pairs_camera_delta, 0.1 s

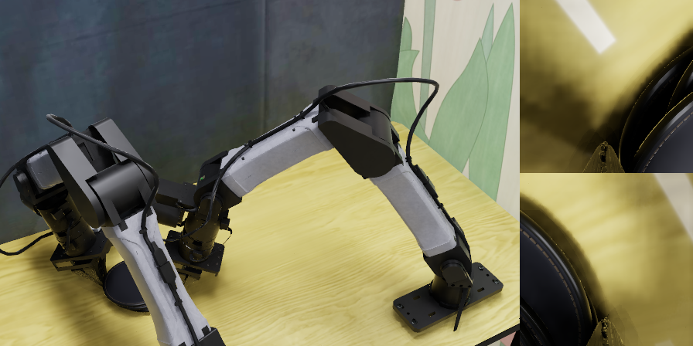R -137 198 1167, -27 72 63, 95 28 9, 0. L -285 194 1172, 30 78 55, 95 -17 -27, 0. Camera 905, 0 -77 -63

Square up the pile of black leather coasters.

R: position x=-13 y=+5 z=+4 rotation rx=+0.1 ry=-0.9 rz=+1.1 | L: position x=+19 y=-2 z=-2 rotation rx=+0.7 ry=-0.2 rz=-1.2
